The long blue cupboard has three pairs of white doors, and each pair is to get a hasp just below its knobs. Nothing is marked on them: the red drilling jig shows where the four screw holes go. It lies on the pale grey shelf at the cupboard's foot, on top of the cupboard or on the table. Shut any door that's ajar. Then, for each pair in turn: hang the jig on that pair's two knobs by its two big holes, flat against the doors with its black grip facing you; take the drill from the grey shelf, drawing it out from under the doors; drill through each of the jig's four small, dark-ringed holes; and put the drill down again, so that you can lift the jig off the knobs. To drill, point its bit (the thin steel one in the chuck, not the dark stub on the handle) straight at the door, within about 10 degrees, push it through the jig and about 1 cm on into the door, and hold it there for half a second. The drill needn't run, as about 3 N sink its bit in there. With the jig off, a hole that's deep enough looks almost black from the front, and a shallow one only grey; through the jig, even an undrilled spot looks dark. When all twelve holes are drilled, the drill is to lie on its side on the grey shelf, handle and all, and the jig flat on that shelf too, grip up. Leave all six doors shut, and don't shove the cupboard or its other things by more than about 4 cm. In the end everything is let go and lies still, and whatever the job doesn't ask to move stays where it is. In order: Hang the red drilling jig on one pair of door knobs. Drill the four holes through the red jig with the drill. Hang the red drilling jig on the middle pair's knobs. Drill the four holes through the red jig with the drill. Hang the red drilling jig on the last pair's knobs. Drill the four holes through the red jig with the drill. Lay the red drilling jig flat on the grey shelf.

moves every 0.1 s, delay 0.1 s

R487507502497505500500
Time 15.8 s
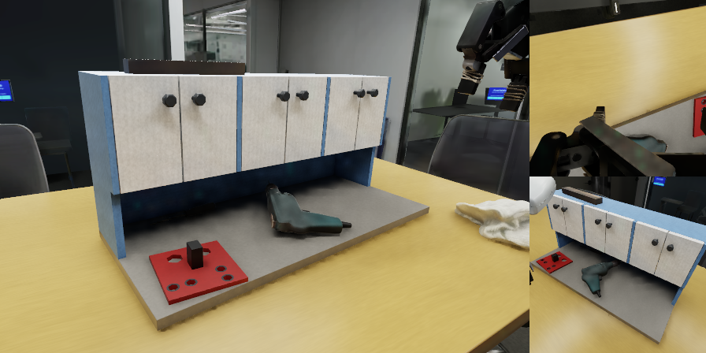C518 R571511366476597492410475464087e646437267

R474514504494510500500
R466517506493513500500
R459521508491515500500
R455521509490516500500
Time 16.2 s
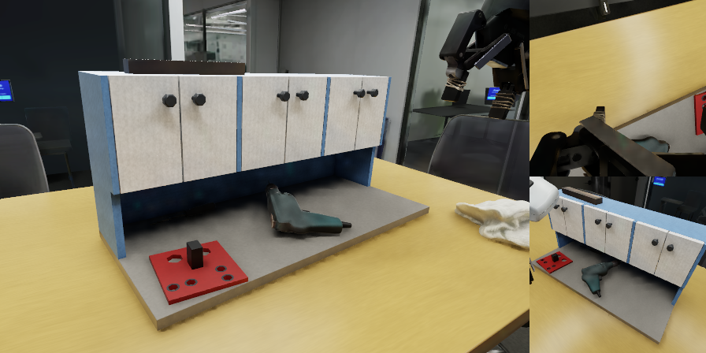C518 R566515367475596490408473473087e643434270

R456518509490516500500
R454517510490516500500
R452518510490517500500
R455516510490516500500
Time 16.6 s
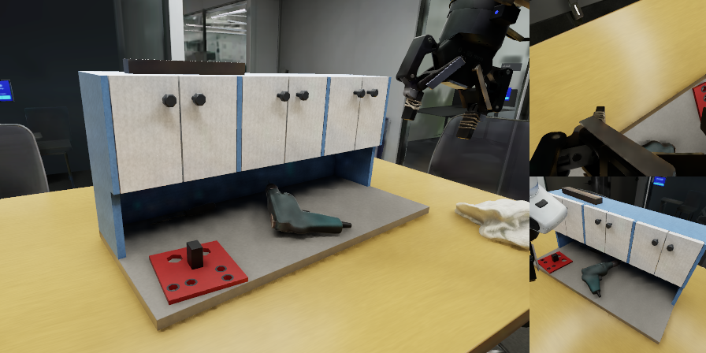C518 R555522368474595486405472490087e636429279

R453517510490516500500
R452518510490517500500
R454517510490516500500
R453518509490516500500
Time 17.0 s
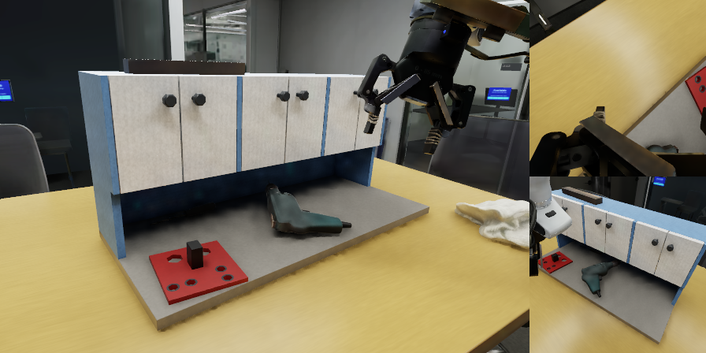C518 R544527370471594482404472507087e629425290

R451518510489517500500
R454517510490516500500
R452518510490517500500
R450519510490517501500
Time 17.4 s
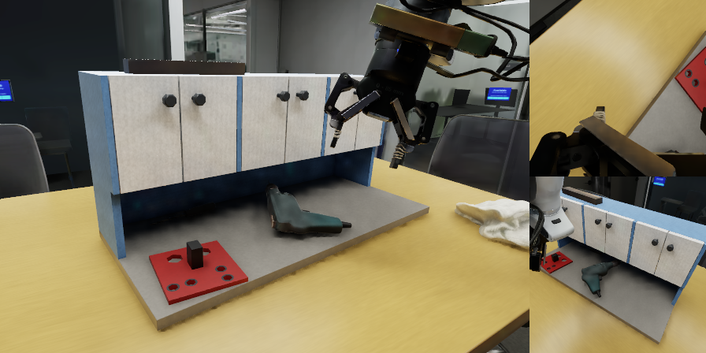C518 R532533371469592478406474524087e621424301

R453518509490516501500
R452519509490517501500
R451519510489518500500
R454517509490516500500
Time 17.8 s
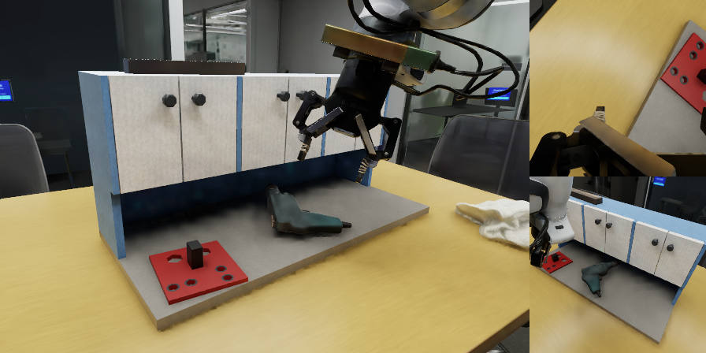C518 R521539373465590475412477541087e614424311

R452518509490517500500
R450519510490517501500
R453518509490517501500
R452519509490517501500
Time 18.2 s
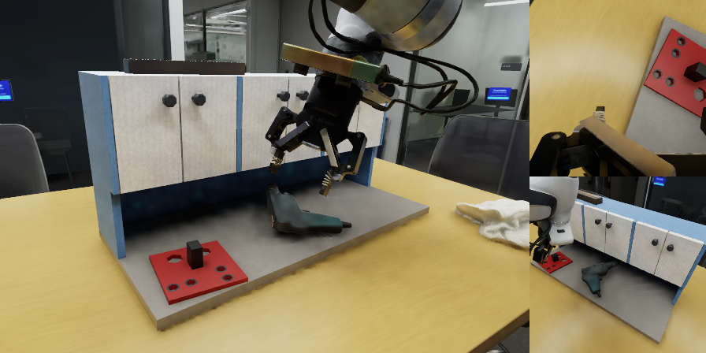C518 R509545375461588473419482556087e607427320

R450520510489518501500
R453518509490517501500
R451519510490517500500
R452519510490517500500
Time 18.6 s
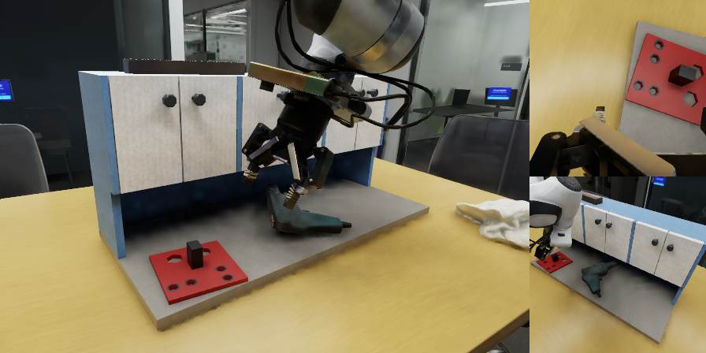C518 R497551376457586471429487569087e599431329

R454518509491516501500
R464513507493512501500
R469511507494511501500
R472508507494510501500
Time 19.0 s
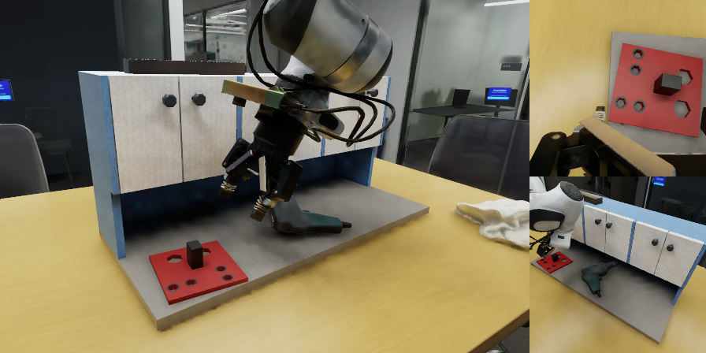C518 R487557378454584471438493578087e593435335

R474506506494509501500
R476505505495508501500
R479504504496508500500
R481504504497507500500
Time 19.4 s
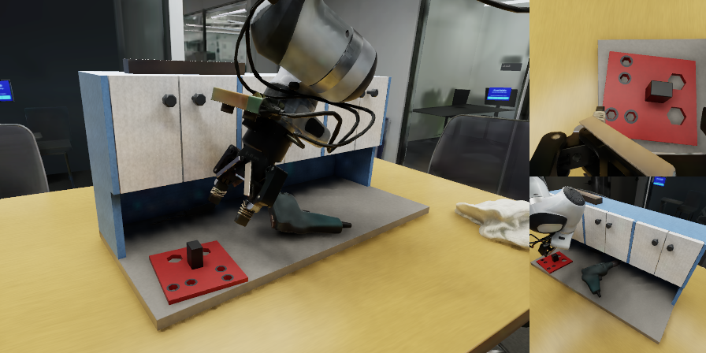C518 R482559379452582470444497583087e590438338

R482503503497506500500
R483503503497506501500
R483503503497506501500
R486502503497505501500
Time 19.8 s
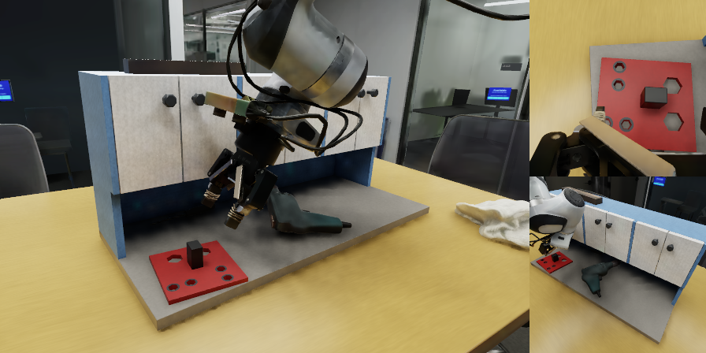C518 R479561379451582471447498585087e588440340

R488501502498504501500
R490499502498504501500
R492498501499503500500
R493497501499503500500
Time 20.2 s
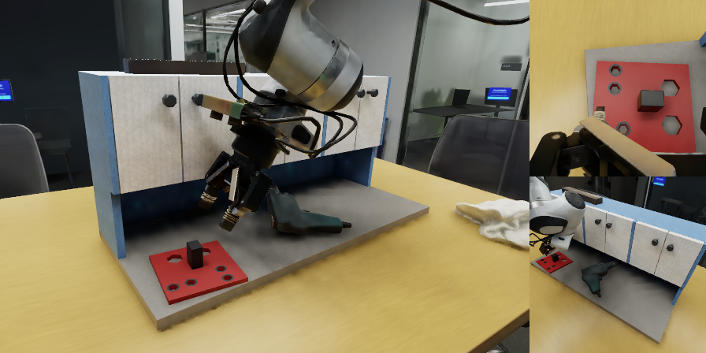C518 R477562380450581471449499586087e587441341

R493497501
R494498501
R497500501
hold
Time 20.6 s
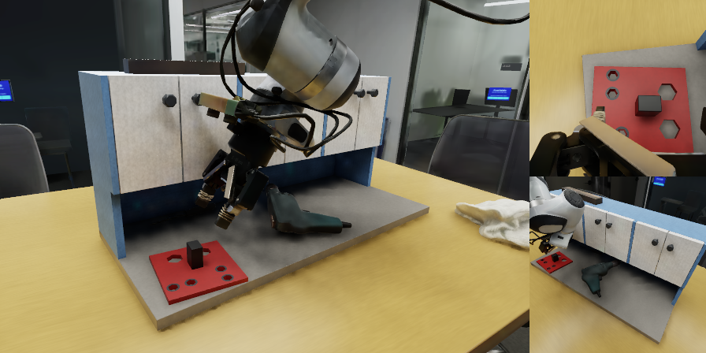C518 R476561380449581471450500587087e586441341

hold
hold
hold
hold
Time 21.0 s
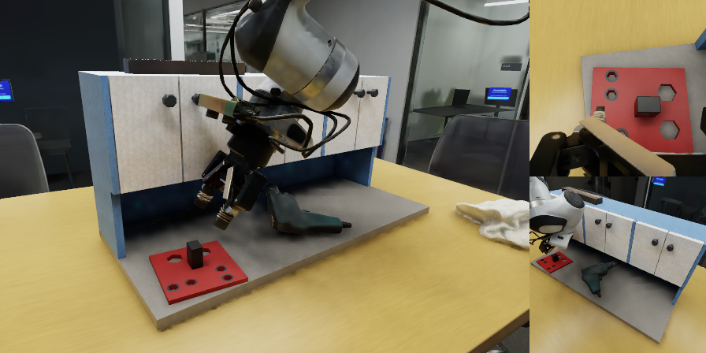C518 R475561380449581471451500587087e586442341

hold
hold
hold
R494509498500500500480
R488519497499500500480
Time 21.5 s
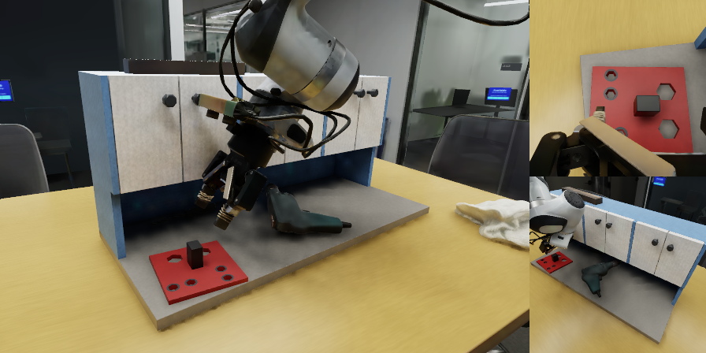C518 R475561380449581471451500587085e585442341

R485527496499500500481
R483532497500500500491
R486531499
R489527500
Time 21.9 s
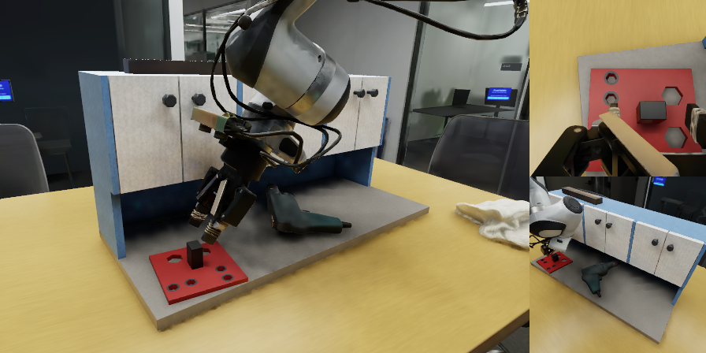C518 R472568378450581471452501587064e582445343

R492522501500500501493
R494519502500499502493
R495512502501499502495
R496506502
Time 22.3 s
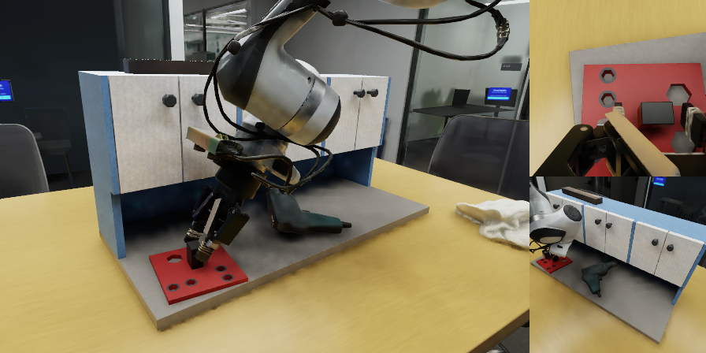C518 R471575378450582471453502588057e579449345

R497502501501498502500
R497499500501498502500
R497498500501498502460
R498499499501498502460
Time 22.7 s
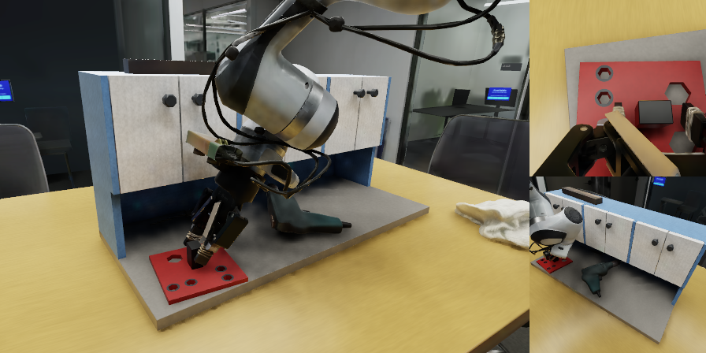C518 R470576379450581471452502588056e578451346

R499500499500499501460
R500501500500499501460
R501501501500500500465
R501501501500500500470
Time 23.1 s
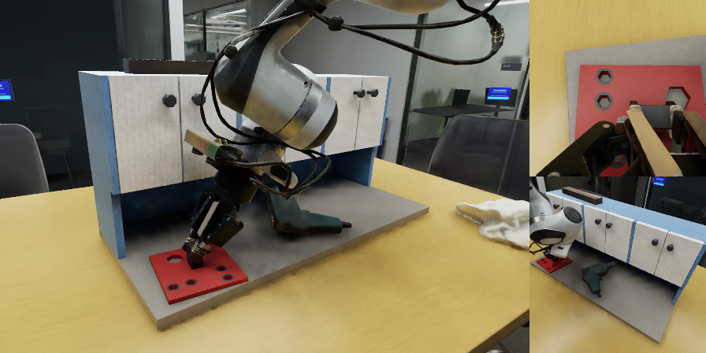C518 R469576378449581471451500587029e578451346

R501501501500500500470
R501501501500500500470
hold
hold
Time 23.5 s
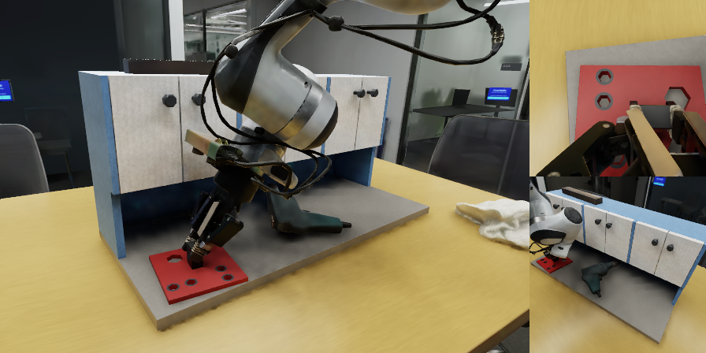C518 R469576378449581471451500587029e578451346

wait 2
R501495501
R501488501
R501482501
R501476500
R501477498
R502479496
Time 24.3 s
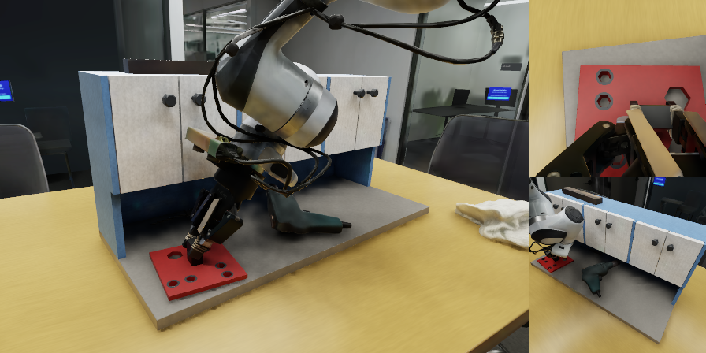C518 R469574380448581472451499587029e579450346

R503483494
R504486493
R505489493
R506493495
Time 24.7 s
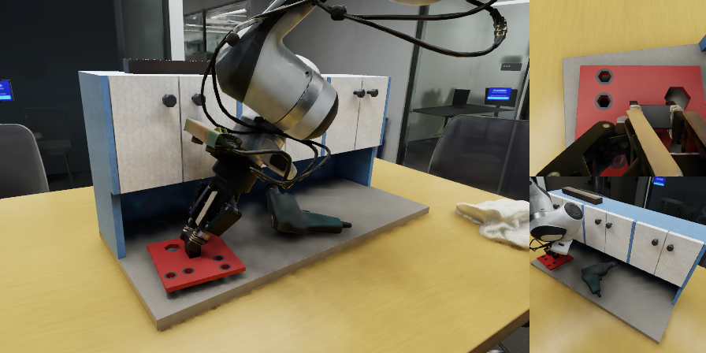C518 R468571379448580472451499587029e580449345

R506497496
R505500498
R502502499
R500502500
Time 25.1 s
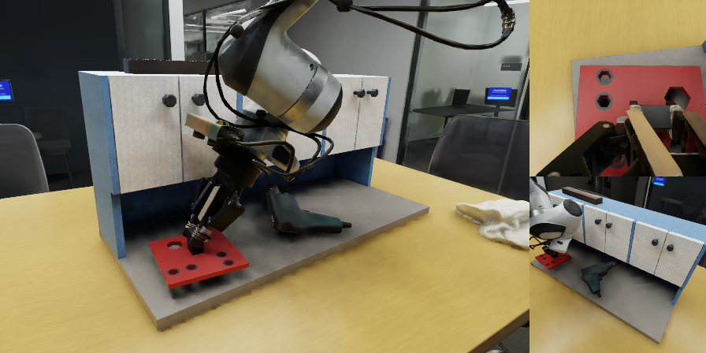C518 R470569378449581471451500587029e581447344

R498502500
R498501501
R498501501
R498501501
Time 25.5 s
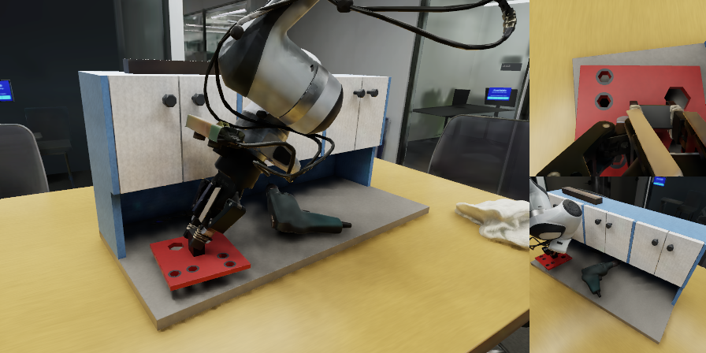C518 R470570378449581471451501587029e581447344

R498500502
R498500501
R498500501
R498500501
R498500501
R498500501
R498500501
R498500501
R498500501
R498501501
R499501501
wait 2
R512494499502500502490
R525487498505500504490
R537479496508499505490
R537480494507499504490
R544477492509498505490
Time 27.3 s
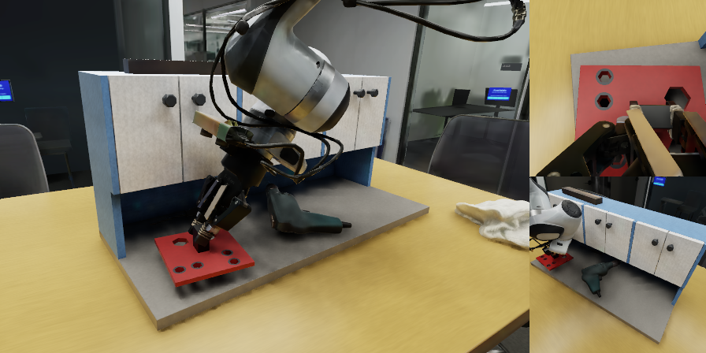C518 R473568379447580474452496587029e583445342

R549478491510498506490
R555479492512498507490
R547484492510498505490
R550486495511498505490
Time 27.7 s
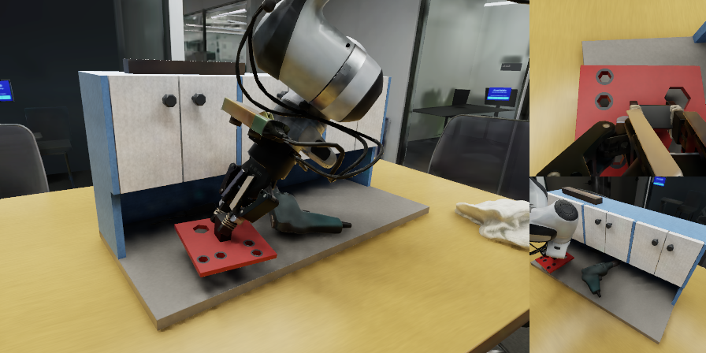C518 R483563379441579480452486587029e590438338

R552487497513498506490
R556488499514497507490
R547490498512498505490
R548491502512498505490
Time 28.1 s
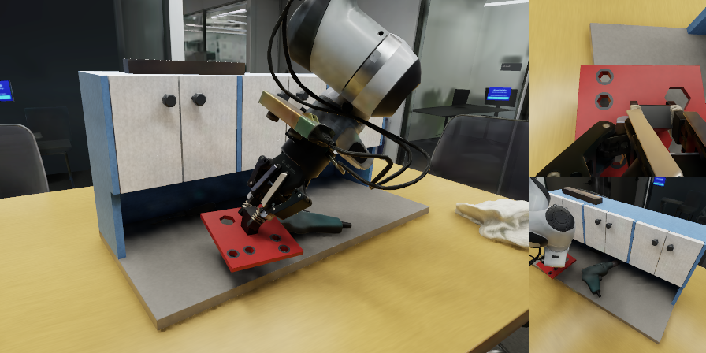C518 R495560380436576487453475584029e597433332

R548491504513497506490
R553491506515497507490
R543492504512497505490
R544491506512497506490
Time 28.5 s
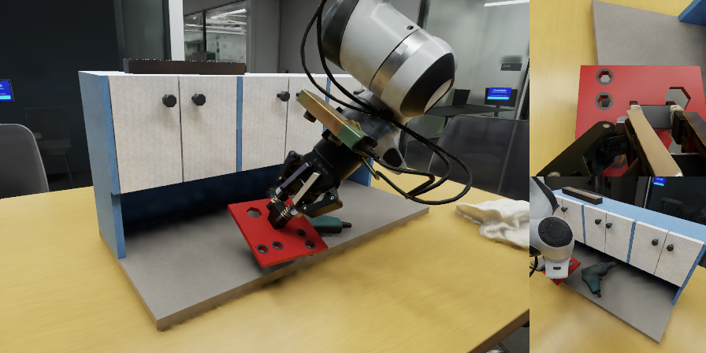C518 R506559384432573495454463581029e602430328

R544490509513497508490
R548490513515497509490
R539492509512498507490
R539490512512498507490
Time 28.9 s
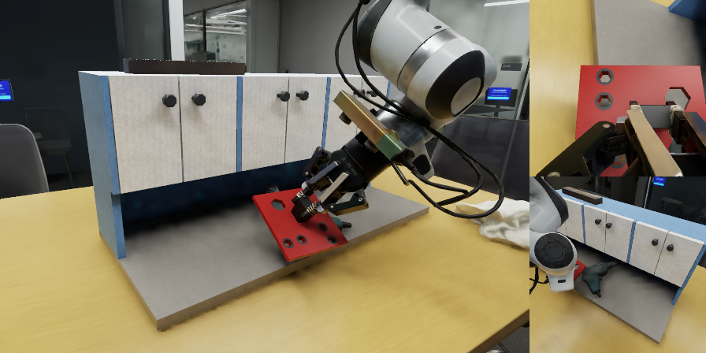C518 R517558389427569502456451575029e606428325

R538489514513497508490
R542487519514497509490
R535489514512498507490
R535488517512499507490
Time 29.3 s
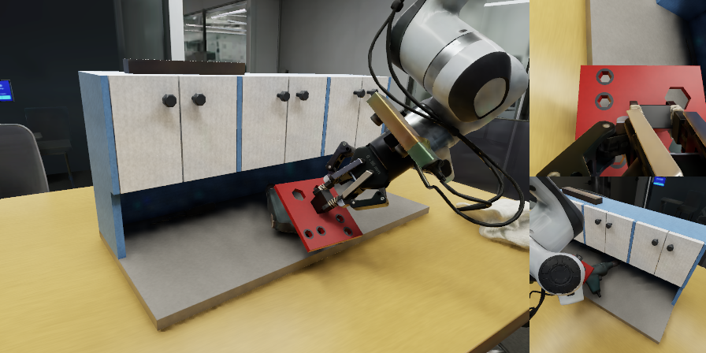C518 R526556395423563507458441569029e609427324

R534486518513498507490
R536484522515498509490
R530487517512499507490
R530486519512499507490
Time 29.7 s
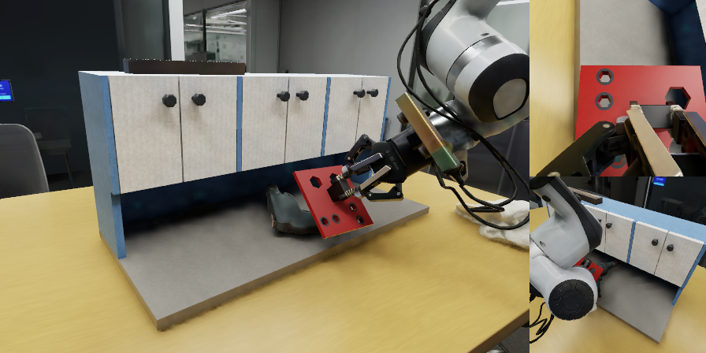C518 R535554403418556512462431562029e612427325

R529485521513498507490
R531482525514498508490
R525486520511498506490
R525485523511498506490
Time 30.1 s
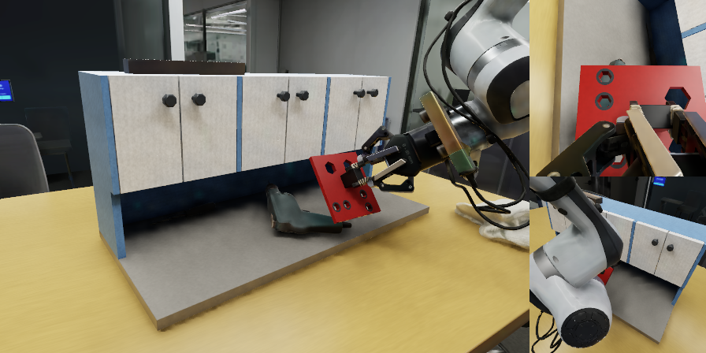C518 R542549410414548518468423554029e615427326

R523484526512497505490
R525482531513497506490
R520488525510498505490
R521489527510498505490
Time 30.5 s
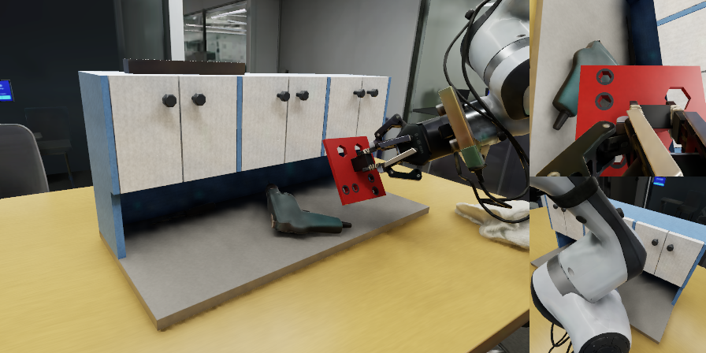C518 R549544419411541522472416546029e617427327

R520488528510497505490
R522484533512497505490
R518489526509497504490
R521483534511497505490
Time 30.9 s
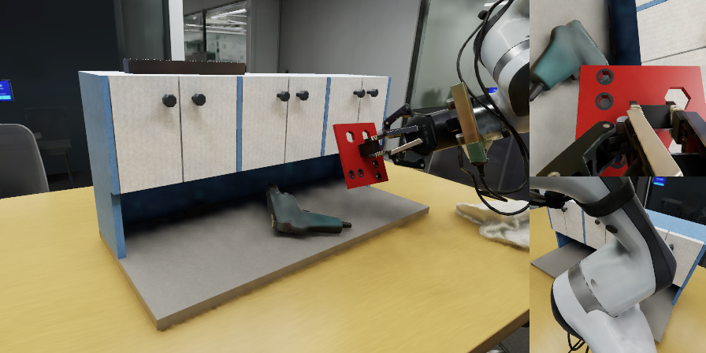C518 R554538427409534524477411539029e619428331

R523477541513497507490
R526468552516497508490
R528464558517497509490
R528463560517497509490
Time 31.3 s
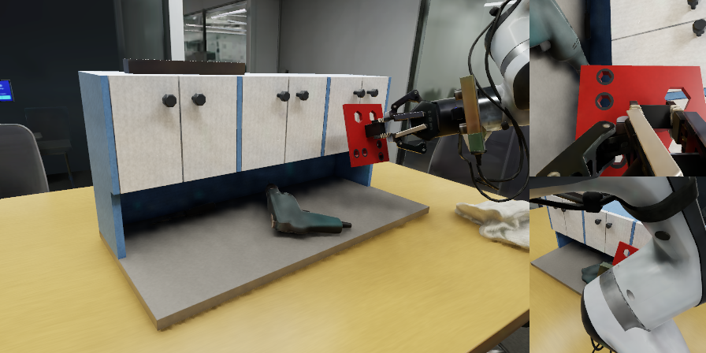C518 R560529440407524527484405528029e621430336

R527464560517497509490
R519478542512497506490
R511492525508497503490
R504502510505498501490
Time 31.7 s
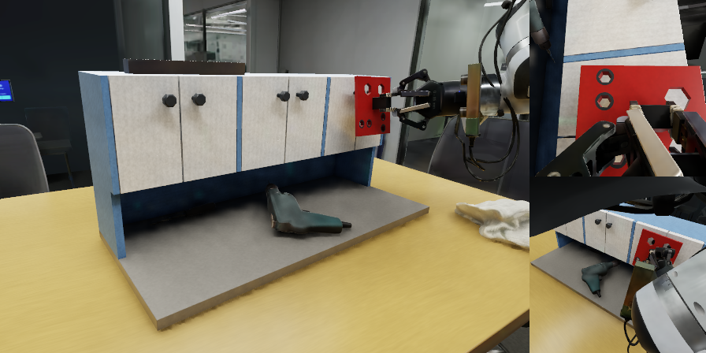C518 R567518455405512528492402515029e623433343

R501504502504498500490
R501503499503498500490
R501501499503498500490
hold
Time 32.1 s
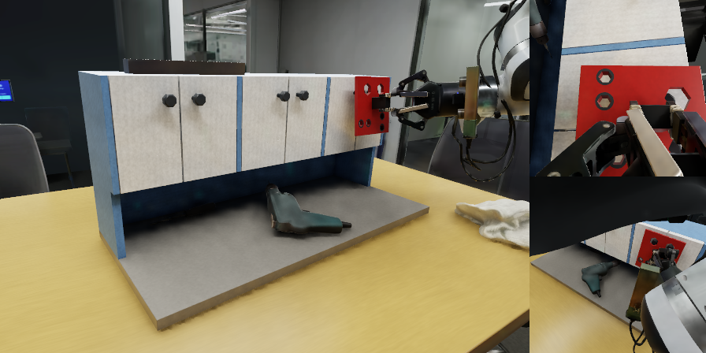C518 R567519457405511527492401513029e623434346

R502501500
hold
hold
hold
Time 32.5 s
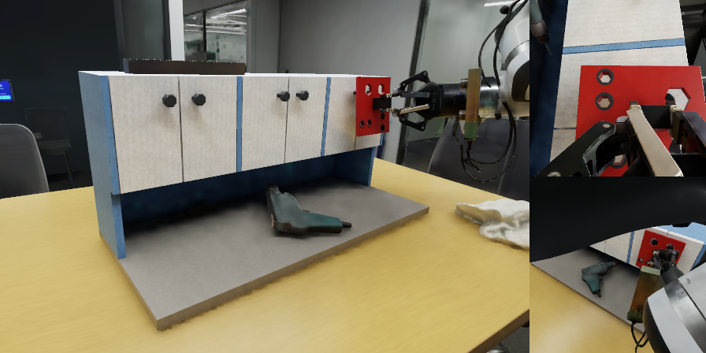C518 R567519457404511527492401511029e623435347

hold
hold
hold
hold
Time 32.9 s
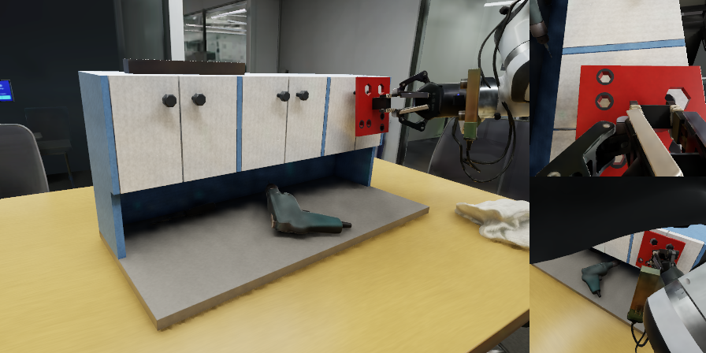C518 R567519457404511526492401511029e623435347

hold
R502502498
R503504496499501499490
R503504496
R502504496
R500503499
R497503501
R496503504
R494502506
R495502507
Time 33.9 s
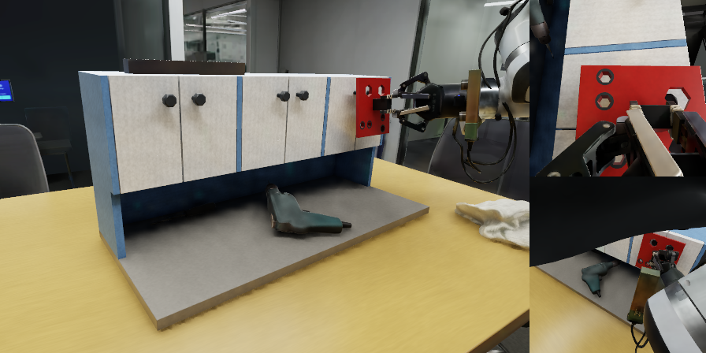C518 R567520457404511526492401512029e624435347

R496501507
R497503507
R498505507
R498506507
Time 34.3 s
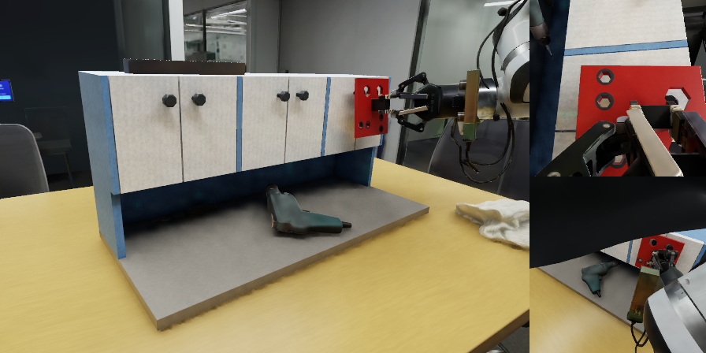C518 R567520457404511526492401512029e623435347

R498507507
R496505509501502500490
R495504511
R495502511502502501490
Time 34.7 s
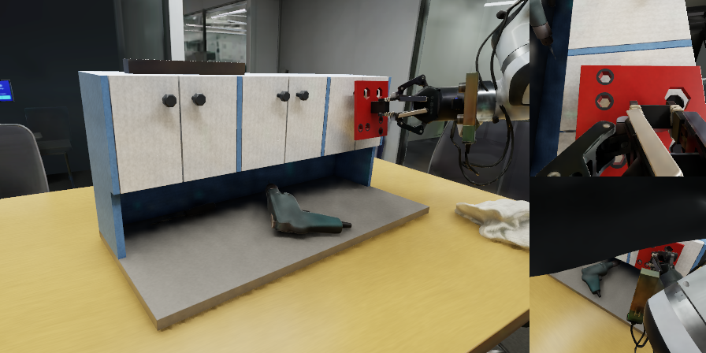C518 R566521457404511526492401512029e623436348

R496501510502502501490
R497500510
R497500509
R496500509
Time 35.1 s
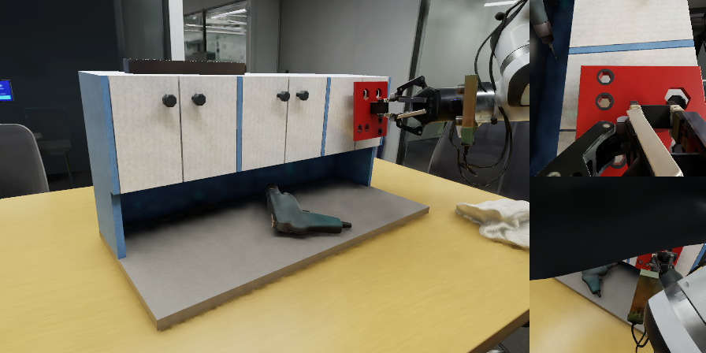C518 R566522457404511526491401510029e623436349

R496500509
R497500508
R498501505
R499501502
